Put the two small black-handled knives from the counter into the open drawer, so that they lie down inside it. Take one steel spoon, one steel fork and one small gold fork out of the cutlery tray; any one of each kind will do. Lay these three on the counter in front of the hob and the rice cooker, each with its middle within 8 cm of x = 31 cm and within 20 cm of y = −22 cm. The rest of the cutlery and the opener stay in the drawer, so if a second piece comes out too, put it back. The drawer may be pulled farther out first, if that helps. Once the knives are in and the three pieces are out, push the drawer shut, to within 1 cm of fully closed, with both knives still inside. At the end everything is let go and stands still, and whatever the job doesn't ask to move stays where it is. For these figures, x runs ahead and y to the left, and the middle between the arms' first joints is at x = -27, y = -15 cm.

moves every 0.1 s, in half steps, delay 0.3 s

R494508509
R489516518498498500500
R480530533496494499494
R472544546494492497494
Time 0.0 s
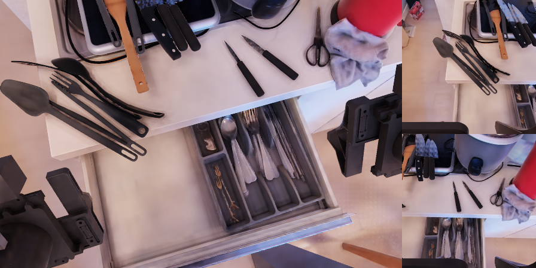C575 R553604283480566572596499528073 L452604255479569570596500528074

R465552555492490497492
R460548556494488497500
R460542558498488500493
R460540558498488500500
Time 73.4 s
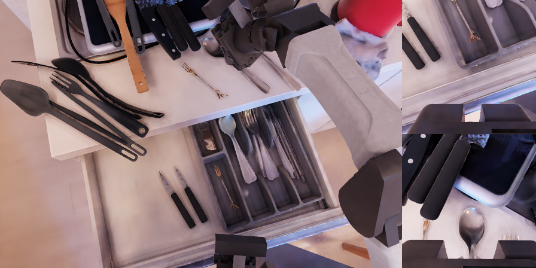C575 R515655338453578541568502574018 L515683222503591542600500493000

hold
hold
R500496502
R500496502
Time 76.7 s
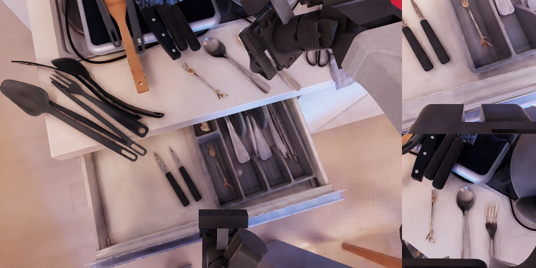C575 R531640328454579541568501573060 L508686238499586551600501500000

R522498489 L484480611532490503500
R510510489 L482480611532490503500
R501514492 L482480609532490503500
R501514492 L482478609532490503500
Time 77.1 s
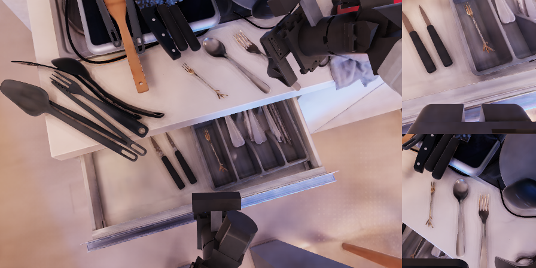C575 R539635326453577543568500573073 L506686248497582557600502503000

R501514492 L482478609532490503500
R501514492 L482478609532490503500
R501512492 L482476609532490503500
R501510494 L480476608534490503500
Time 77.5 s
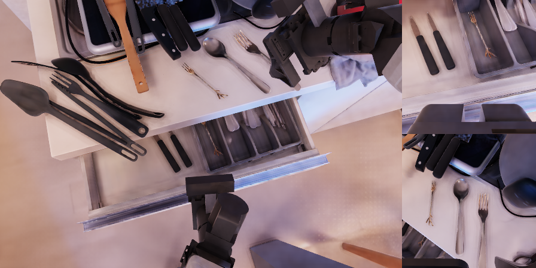C575 R540635325453577543567500574073 L502687261492576565600503508000

R503508496 L480472610534490501500
R503508496 L480470608534490501500
R502506498 L485468591530492501500
R502506498 L489468581528492502500
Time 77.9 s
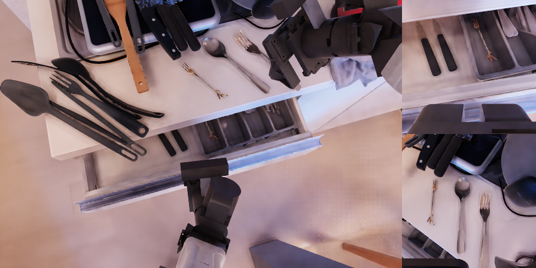C575 R539636325452577542567501574073 L499688272489570571599503512000

R502506498 L490470571526494502500
R500506498 L493472568524494502500
R500504500 L493472566522494500500
R500504500 L494472560520494499500
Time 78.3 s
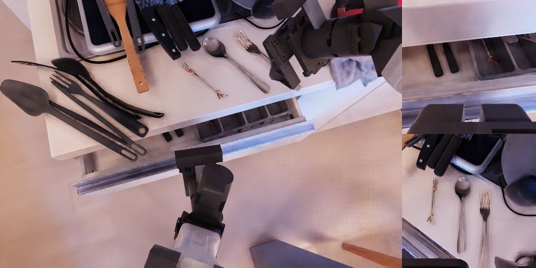C575 R540636324452577542567501574073 L497688281487564576599503515000

R500504500 L497472556520494499500
L498472552518496501500
L498472552520496501500
L497472554520496499500
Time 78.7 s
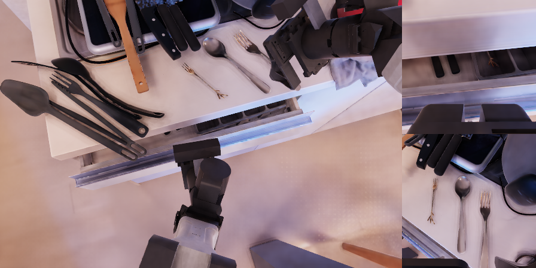C575 R540636324452578541567501574073 L495688285485561578599503517000

L498472552518496499500
L501472547516496499500
L502472539516496499500
L502472535514498498500
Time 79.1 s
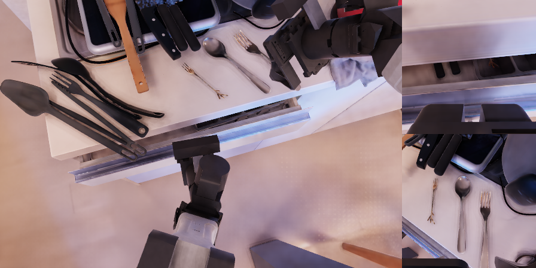C575 R540636324452578541567502574073 L495688288484560579598503518000

L502472535514498498500
L502472535514498498500
L503474533514498500500
L503474531514498498500
L504474527512498498500
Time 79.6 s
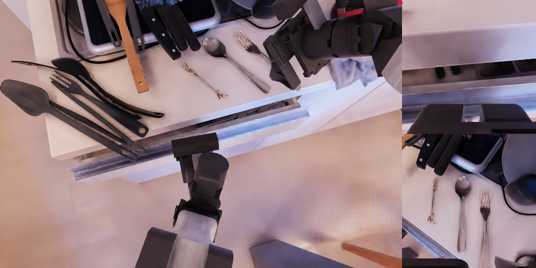C575 R540636324452578541567502574073 L494688289484559579598503518000

L505478521511498498500
L502484512508498499500
L501492504
hold
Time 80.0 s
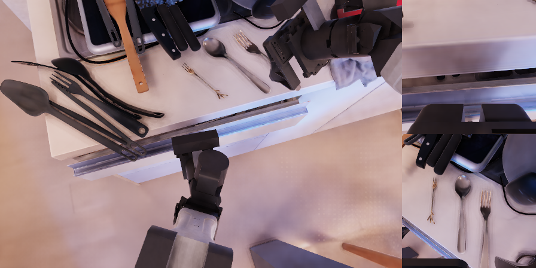C575 R540636324452578541567502574073 L494686292483556581598502519000

L501504492
L500508490
L500508490494502501500
L500508490494502501500
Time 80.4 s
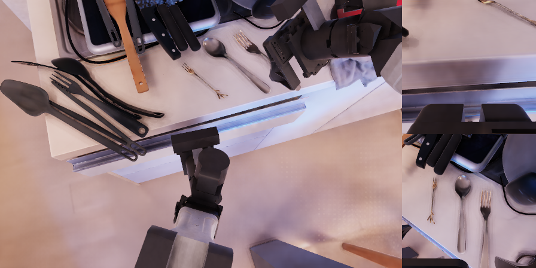C575 R540636324452578541567502574073 L495684295483552584598500520000

L500508490494502501500
L500508490494502501500
L500508490
L500508490
L500508490
L500508490
L500506490
L501504492
L501502496
L500500502
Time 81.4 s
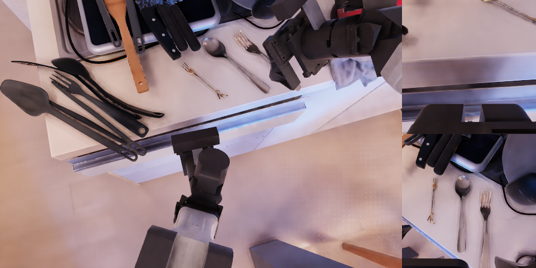C575 R540636324452578541567502574073 L495685294483553583598501520000

L496498510
L496498514
L495496519
L494496525
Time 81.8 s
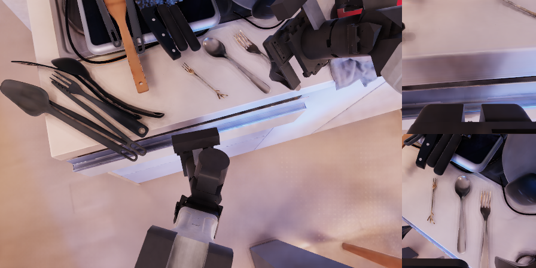C575 R540636324452578541567502574073 L495685293483554582598502519000

L494498523
L492500523
L492500527
L491500529
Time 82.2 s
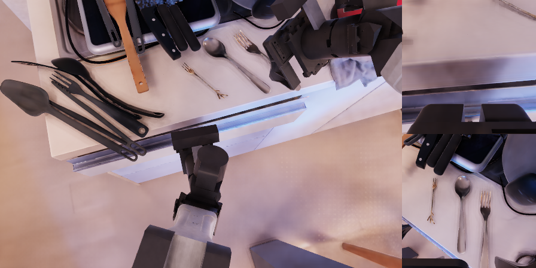C575 R540636324452578541567502574073 L494685295483555582598502519000

L491500533506496499500
L490500535506496499500
L490500535508496499500
L490500539508496499500
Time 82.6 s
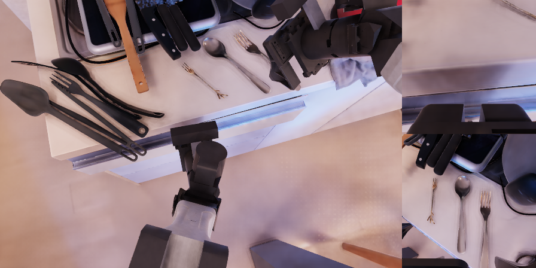C575 R540636324452578541567502574073 L494685296484556581598502518000

L489500541508496499500
L490500539508498499500
L490500539510498500500
L500500500500500500500
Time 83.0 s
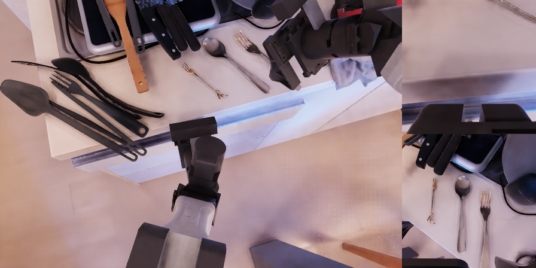C575 R540636324452578541567502574073 L494685298484557581598502518000

hold
hold
hold
L502500490500500500514
